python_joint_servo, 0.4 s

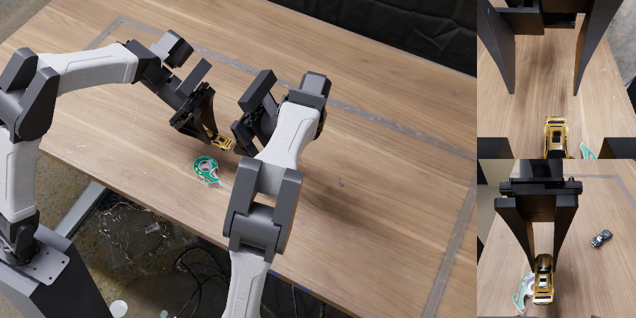R joints 10 113 93 -51 -55 -69, 400 -63 136, 4 84 -54, 100 -4 3, 74. L joints -15 113 85 -38 56 63, 387 22 108, 1 -86 -51, -100 0 -2, 25. Camera -227 -387 1080, 50 27 -82, 48 -88 0
right.servo_j([0.169, 1.974, 1.628, -0.893, -0.961, -1.206])
right.gripper.move(0.074)
left.servo_j([-0.263, 1.968, 1.485, -0.658, 0.980, 1.094])
left.gripper.move(0.025)

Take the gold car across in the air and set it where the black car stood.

right.servo_j([0.230, 1.974, 1.532, -0.771, -0.965, -1.148])
left.servo_j([-0.279, 1.975, 1.490, -0.659, 0.967, 1.072])
left.gripper.move(0.000)
